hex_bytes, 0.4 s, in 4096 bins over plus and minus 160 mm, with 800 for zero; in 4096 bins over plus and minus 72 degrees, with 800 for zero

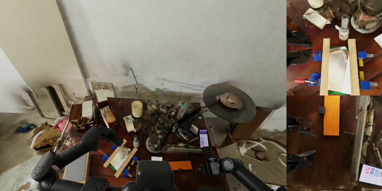R 424 1153 324, -2 98 20, 100 1 7, 39. L -203 1064 514, 15 96 23, -55 27 -79, 6. Camera 1226, 1 74 68, 100 -1 0

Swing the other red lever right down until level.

80080080080080080093D6A582B8B47FA804800F10
